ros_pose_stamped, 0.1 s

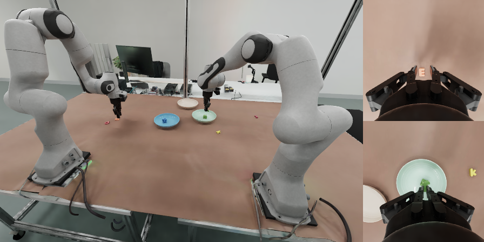R 595 -198 92, 0 0 -100, -96 -27 0, 8. L 458 474 49, -1 0 -100, -97 -26 0, 38. Camera -470 -168 625, 84 13 -53, 16 -99 0
right_pose: {position: {x: 0.5946, y: -0.1978, z: 0.0915}, orientation: {x: 0.797, y: -0.604, z: 0.000, w: 0.000}}
right_gripper: {position: 0.0080}
left_pose: {position: {x: 0.4579, y: 0.4741, z: 0.0489}, orientation: {x: 0.793, y: -0.609, z: -0.003, w: 0.001}}
left_gripper: {position: 0.0376}

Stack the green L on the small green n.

right_pose: {position: {x: 0.5932, y: -0.1879, z: 0.0931}, orientation: {x: 0.796, y: -0.605, z: 0.001, w: 0.003}}
right_gripper: {position: 0.0002}
left_pose: {position: {x: 0.4574, y: 0.4884, z: 0.0459}, orientation: {x: 0.795, y: -0.607, z: 0.001, w: 0.003}}
left_gripper: {position: 0.0375}
